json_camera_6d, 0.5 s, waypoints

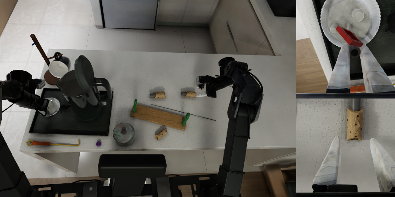R 260 -37 964, -49 27 83, 4 -94 33, 40. L -477 38 844, -5 26 96, 98 18 0, 15. Camera 871, 9 -48 -87
{"right": {"position": [0.260, -0.037, 0.964], "rotation": [-0.871, -0.192, -0.451, 0.039, -0.944, 0.326], "gripper": 0.040}, "left": {"position": [-0.477, 0.038, 0.844], "rotation": [0.177, -0.947, 0.267, 0.983, 0.185, 0.003], "gripper": 0.015}}

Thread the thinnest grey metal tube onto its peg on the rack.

{"right": {"position": [0.267, -0.040, 0.969], "rotation": [-0.864, -0.219, -0.453, 0.066, -0.942, 0.329], "gripper": 0.041}, "left": {"position": [-0.477, 0.039, 0.844], "rotation": [0.181, -0.947, 0.267, 0.982, 0.188, 0.004], "gripper": 0.010}}
